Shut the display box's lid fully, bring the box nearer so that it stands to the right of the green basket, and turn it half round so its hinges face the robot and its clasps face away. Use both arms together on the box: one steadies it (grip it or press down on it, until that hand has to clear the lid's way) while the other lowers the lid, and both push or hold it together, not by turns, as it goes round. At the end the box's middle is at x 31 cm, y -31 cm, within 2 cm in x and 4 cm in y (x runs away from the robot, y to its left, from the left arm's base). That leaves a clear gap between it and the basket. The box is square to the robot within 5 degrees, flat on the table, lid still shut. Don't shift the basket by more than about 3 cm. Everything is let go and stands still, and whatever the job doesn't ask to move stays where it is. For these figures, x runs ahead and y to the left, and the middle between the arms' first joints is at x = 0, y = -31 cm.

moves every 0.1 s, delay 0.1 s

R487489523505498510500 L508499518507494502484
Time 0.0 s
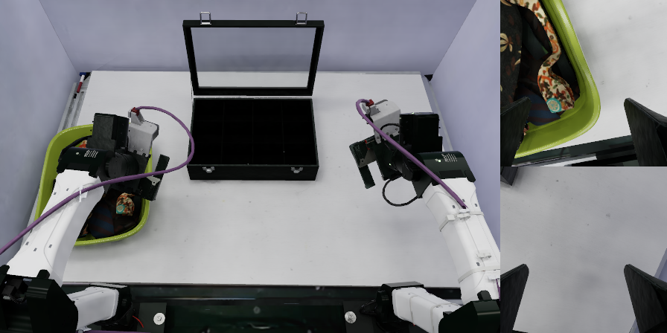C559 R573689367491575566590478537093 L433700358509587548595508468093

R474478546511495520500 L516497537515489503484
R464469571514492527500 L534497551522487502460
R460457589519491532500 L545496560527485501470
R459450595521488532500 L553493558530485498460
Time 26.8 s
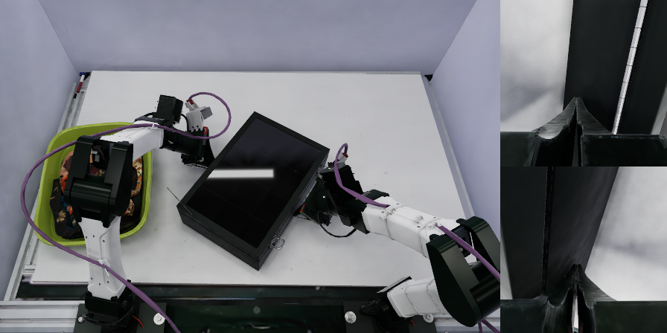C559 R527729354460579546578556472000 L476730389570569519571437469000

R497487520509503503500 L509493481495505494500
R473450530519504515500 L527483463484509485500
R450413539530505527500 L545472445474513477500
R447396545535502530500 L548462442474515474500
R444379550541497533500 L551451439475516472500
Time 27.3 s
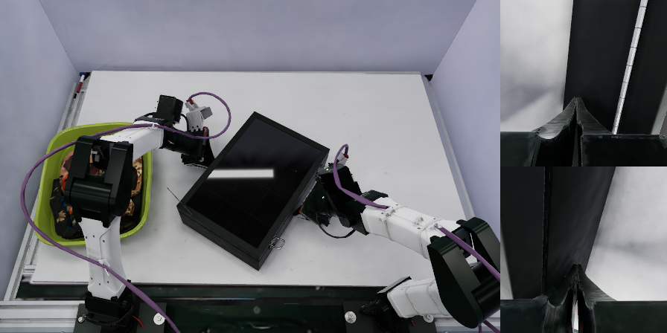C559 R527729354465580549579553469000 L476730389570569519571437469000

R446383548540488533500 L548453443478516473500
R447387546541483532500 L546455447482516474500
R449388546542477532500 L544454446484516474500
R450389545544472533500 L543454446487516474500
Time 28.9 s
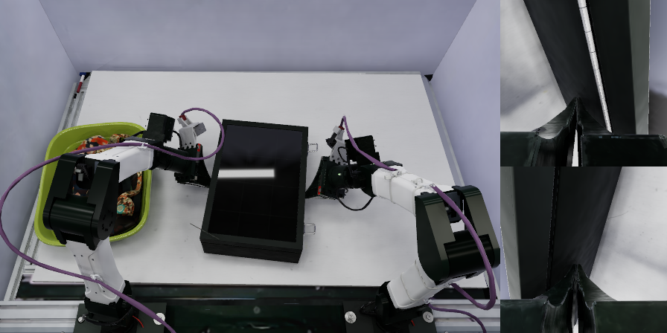C559 R534726368440573532579560512000 L473727372571567520570435470000

R449448492501468533500 L542448488510503478500
R448449487496471534500 L543446493513501478500
R447451483492474534500 L544443497515499478500
R446452479489475534500 L544441501517498477500
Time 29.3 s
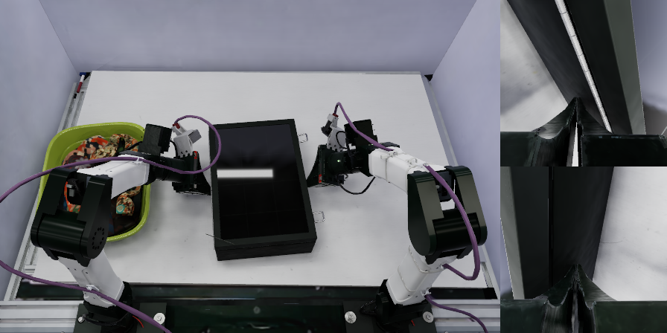C559 R534726374437573527578561518000 L473726368570567526572435476000

R445454475485476535500 L545438505520498477500
R444456471482478535500 L546435509524499477500
R443457467478479535500 L546431513527499476500
R443458464476481535500 L546428515530499476500
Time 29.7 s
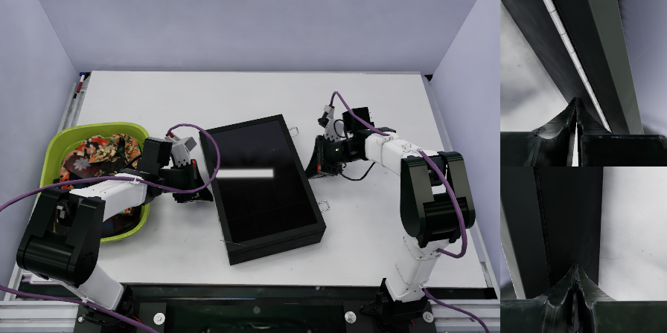C559 R533725380435573521576563517000 L474725363564566538575436485000

R442460463474482535500 L548422516534499475500
R441461462473483534500 L550417517537500474500
R440462462473483533500 L551413517542505475500
R439464462475484532500 L552410516547510477500
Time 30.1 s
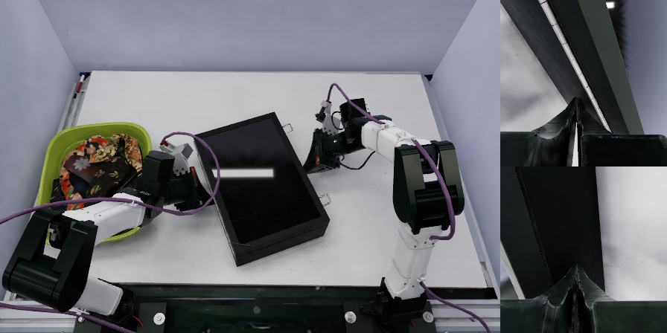C559 R532726383433573514574566513000 L474725361559563550577438487000

R438465460475485532500 L553408514548512477500
R437466458476485531500 L553406512548513476500
R437468459478485530500 L554411510542515476500
R438470460480485529500 L554415507537517476500
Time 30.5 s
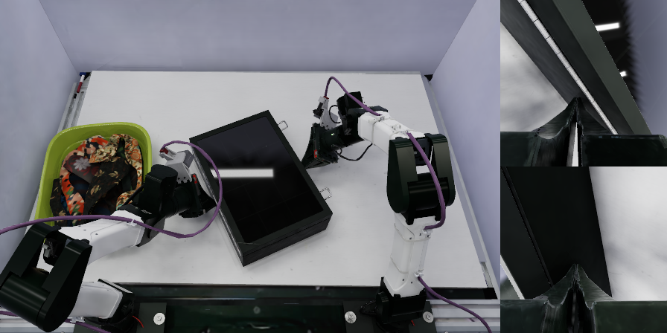C559 R531726387432573510574567509000 L476724359556555561580444478000

R441478458483485527500 L550431504528517478500
R444487456484485524500 L547446501520518481500
R448496456485486521500 L542460498514517483500
R452504458486487518500 L538474494510516486500
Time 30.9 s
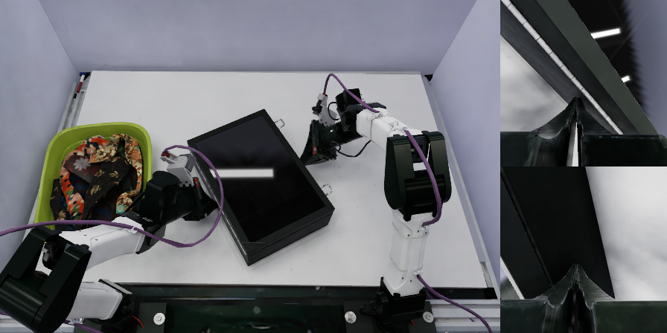C559 R530726389432572511573567509000 L476724358556553563580445475000

R452504457485487519500 L538477492509517486500
R454504454483487518500 L538480491507517487500
R455503451482487517500 L538479491507517487500
R456502449481487517500 L537479492506516487500
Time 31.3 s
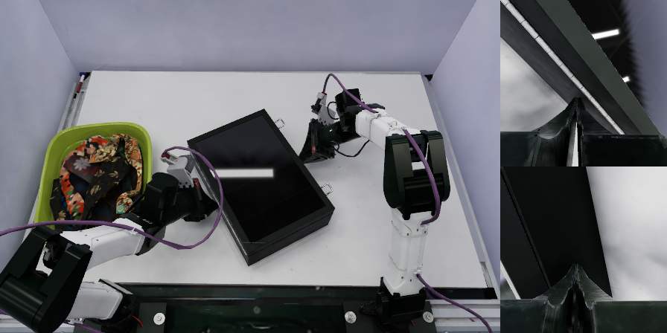C559 R529726391430570512572569511000 L477724358557552563579445474000

R456502449481487516500 L537479492506516487500
R456502449481487516500 L537479492506516487500
R456502449481487516500 L537479492506516487500
R456502449481487516500 L537478492506516487500
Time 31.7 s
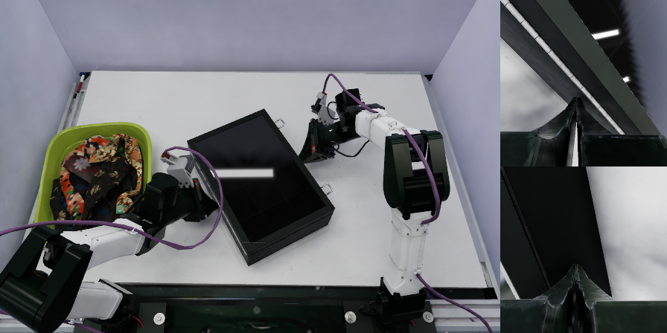C559 R529726391430570512572569511000 L477724358557552563579445474000

R456502449481487516500 L537479492506516487500
R456502449481487516500 L537479492506516487500
R464502461485494513500 L532486486501522490500
R472502472489500511500 L526493480497528493500
R480503484493507508500 L521499474492533496500
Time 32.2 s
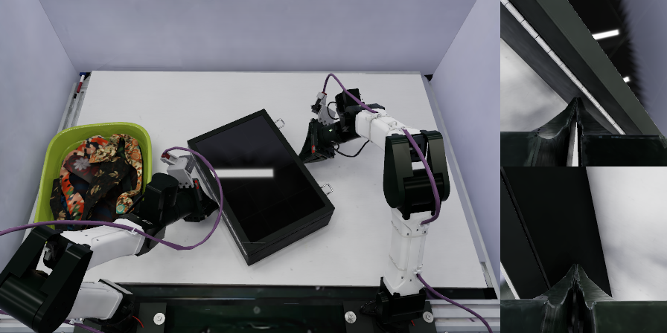C559 R529727392430570514571570510000 L477725356560553560578444471000

R500500500500500500500 L500500500500500500500
R500500500500500500500 L500500500500500500500
R500498497 L492499512504490501500
R500506489496498500500 L494498512505493501500
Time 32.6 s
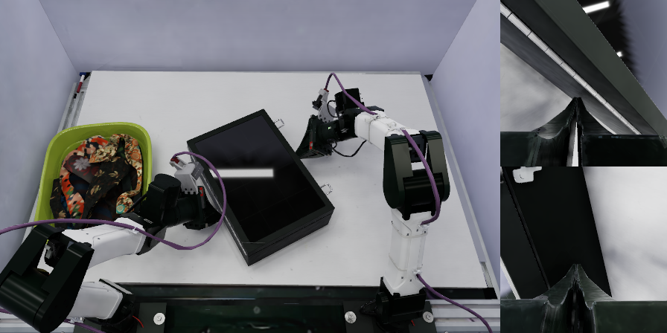C559 R528726396429568520570570510000 L480727350566556550574441468000

R501510483494498500500 L494497515505493501500
R501510483493498500500 L494497515505493501500
R501510483493498500500 L494497516505493501500
R501510483493498500500 L494497516506493501500
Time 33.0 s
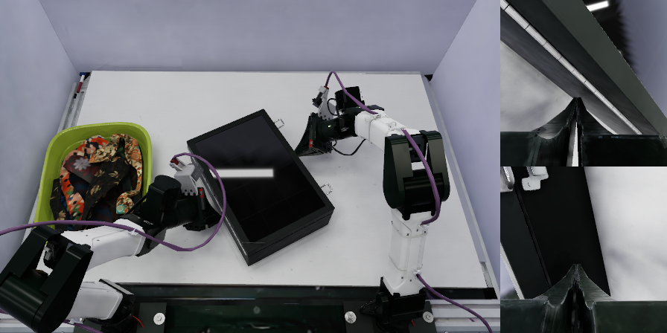C559 R528725397429567521570570511000 L480727350566556550574440469000

R501510483493498500500 L495497515506494501500
R501510483493498500500 L496497512505496501500
R501508485494498500500 L498498508503498501500
R516502482491506491500 L491503499494496503500
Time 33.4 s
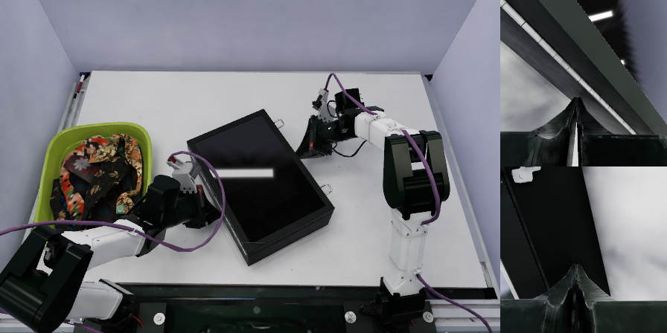C559 R528727394430569518571570509000 L479726353563554555576443470000

R532496480488514482500 L484507492486495505500
R547481475488521475500 L476503491481492506500
R556460474491526471500 L472494494479490505500
R557445471495527472500 L473483500481489504500
